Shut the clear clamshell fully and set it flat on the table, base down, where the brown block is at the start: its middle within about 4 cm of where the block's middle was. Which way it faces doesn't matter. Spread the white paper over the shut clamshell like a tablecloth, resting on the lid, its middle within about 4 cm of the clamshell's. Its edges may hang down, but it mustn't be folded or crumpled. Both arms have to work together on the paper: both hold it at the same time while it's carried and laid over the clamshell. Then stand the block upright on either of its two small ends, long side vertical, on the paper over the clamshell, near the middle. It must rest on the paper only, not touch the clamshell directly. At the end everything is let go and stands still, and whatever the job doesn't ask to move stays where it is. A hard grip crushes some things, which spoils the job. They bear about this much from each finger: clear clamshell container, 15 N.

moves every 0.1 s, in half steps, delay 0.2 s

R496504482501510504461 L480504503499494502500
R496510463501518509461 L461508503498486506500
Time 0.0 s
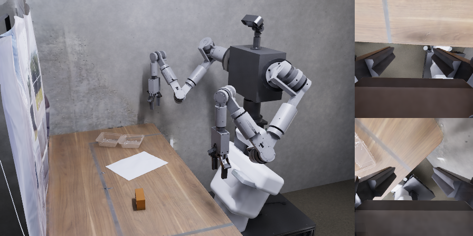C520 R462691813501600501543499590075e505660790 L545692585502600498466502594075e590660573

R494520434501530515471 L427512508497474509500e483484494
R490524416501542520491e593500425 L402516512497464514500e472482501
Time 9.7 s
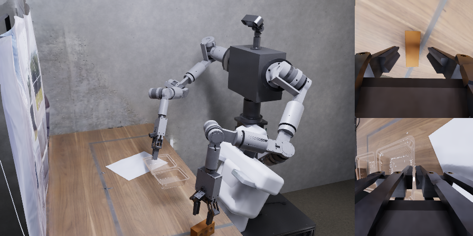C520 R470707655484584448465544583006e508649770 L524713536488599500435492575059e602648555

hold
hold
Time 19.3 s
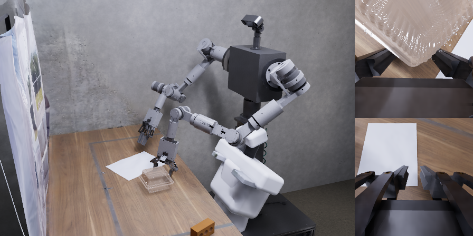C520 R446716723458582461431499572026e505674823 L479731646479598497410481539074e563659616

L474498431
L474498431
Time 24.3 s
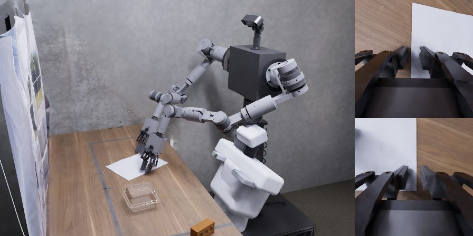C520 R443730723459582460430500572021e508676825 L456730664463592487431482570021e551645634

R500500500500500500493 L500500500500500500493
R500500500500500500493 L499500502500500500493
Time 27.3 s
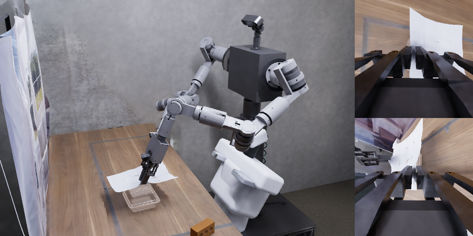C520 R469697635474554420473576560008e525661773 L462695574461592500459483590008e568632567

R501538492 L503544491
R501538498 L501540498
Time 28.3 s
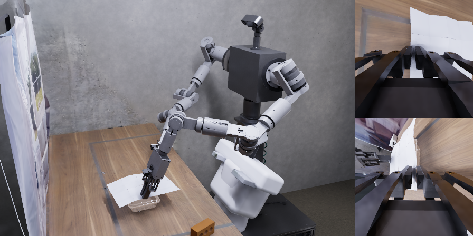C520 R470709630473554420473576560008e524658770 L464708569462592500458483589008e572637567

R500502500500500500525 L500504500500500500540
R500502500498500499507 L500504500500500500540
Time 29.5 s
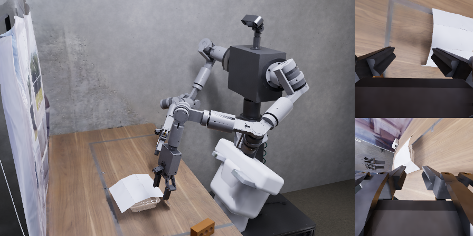C520 R474698661474552419472577558035e529677796 L484700557479598501450488585074e576630559

R505494574e501516558 L600516440505488474500
R502498547 L597516443506488477500
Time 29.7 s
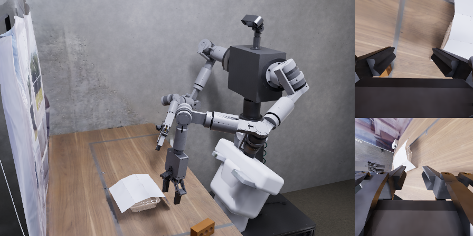C520 R475697672474552419472577558035e530681805 L495701550488599503445491583074e578629557

R500500523 L590512450506488479500
R500500506 L582512455505490481500
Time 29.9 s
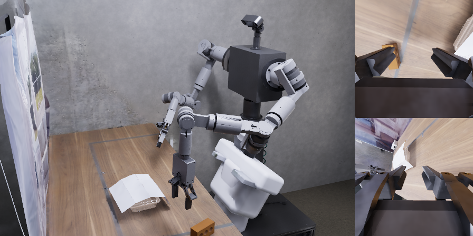C520 R476696679474552419473577558035e531682811 L506703544497600505440494580074e581628555

L556508467503494486500
L540506476502496490500
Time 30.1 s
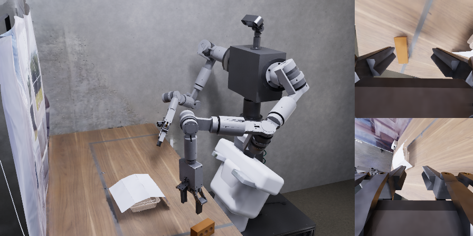C520 R476696680474552419472576558035e531683812 L515705539504600507437497577074e582627553

L519504488
L503500497
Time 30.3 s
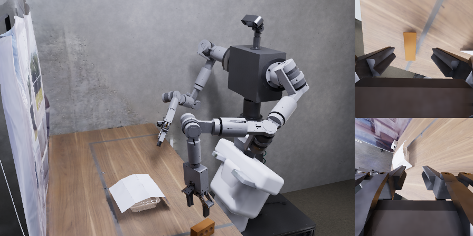C520 R476696680474552419472576558035e531683812 L521705536509599508435500576074e583626553

hold
hold
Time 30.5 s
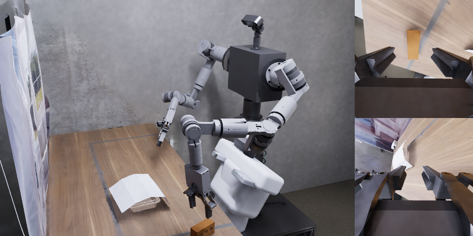C520 R476696680474552419472576558035e531683812 L522706535510599508435500576074e583626553

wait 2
L504518501
L507536505
L509556505
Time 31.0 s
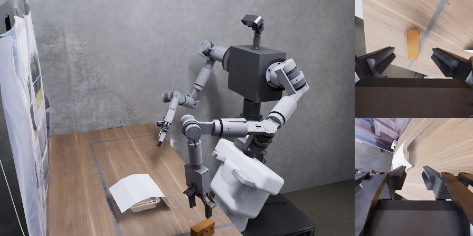C520 R476696680474552419473576558035e531683812 L522706535510599508435500576074e583626553

L509568505
L510568508
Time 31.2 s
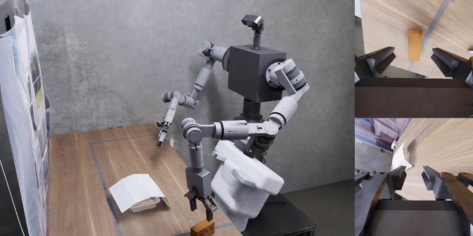C520 R476696680474552419473576558035e531683812 L523710535510599508435501576074e584628553

L510562508
L506552506
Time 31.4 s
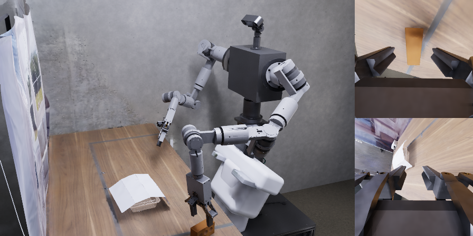C520 R476696680474552419473576558035e531683812 L524718536510599508435500576074e585631554

L505540504
L503522503
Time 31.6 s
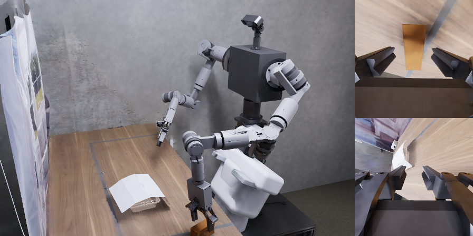C520 R476696680474552419473576558035e531683812 L525724536510599508435500576074e586633554

L502506501
hold
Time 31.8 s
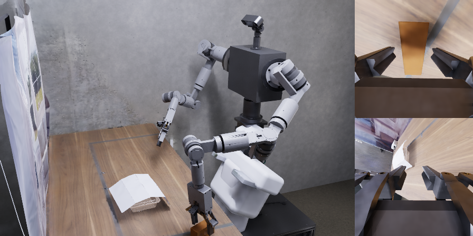C520 R476696680474552419473576558035e531683812 L525727537510599509435500576074e586635555

hold
L500500500500498500460
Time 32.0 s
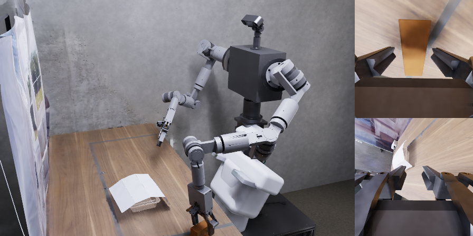C520 R476696680474552419473576558035e531683812 L526728537510599509435500576074e586635555

L500500500500498500460
L500500500500500500466
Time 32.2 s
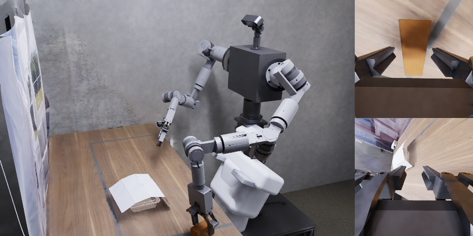C520 R476696680474552419473576558035e531683812 L526728537510599509435500576069e586635555

L500500500500500500485
L500500500500500500495
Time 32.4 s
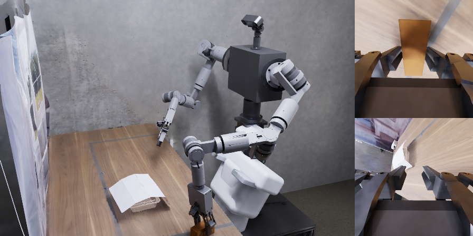C520 R476696680474552419473576558035e531683812 L526728537510599509435500576040e586635555

L500500500500500500495
L500500500500500500495
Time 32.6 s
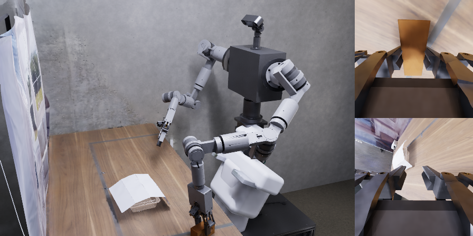C520 R476696680474552419473576558035e531683812 L526728537510599509435500576035e586635555

L500500500500500500505
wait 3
L500480500
L500462500
L488434509497502509500
L475412516491504518500
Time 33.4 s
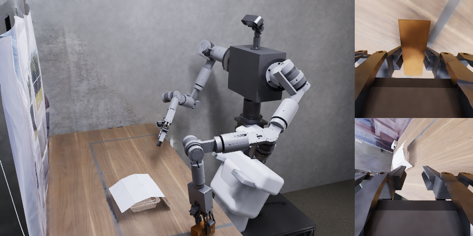C520 R476696680474552419473576558035e531683812 L526726537511599508435501576035e587635555

L461412531482510532500
L446412544477514545500
